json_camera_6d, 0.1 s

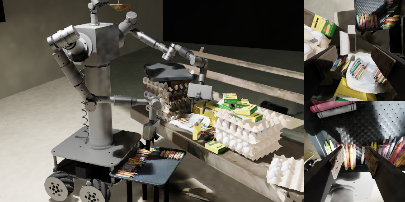R -14 281 1888, -9 95 29, -41 23 -88, 39. L 282 60 1909, -13 99 4, -89 -14 42, 64. Camera 884, 0 -94 -34
{"right": {"position": [-0.014, 0.281, 1.888], "rotation": [0.910, 0.197, -0.365, -0.405, 0.231, -0.885], "gripper": 0.039}, "left": {"position": [0.282, 0.060, 1.909], "rotation": [-0.426, -0.018, -0.904, -0.894, -0.140, 0.425], "gripper": 0.064}}

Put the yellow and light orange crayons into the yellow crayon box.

{"right": {"position": [-0.014, 0.282, 1.893], "rotation": [0.910, 0.203, -0.362, -0.404, 0.229, -0.886], "gripper": 0.037}, "left": {"position": [0.286, 0.068, 1.913], "rotation": [-0.426, -0.027, -0.904, -0.894, -0.138, 0.425], "gripper": 0.053}}
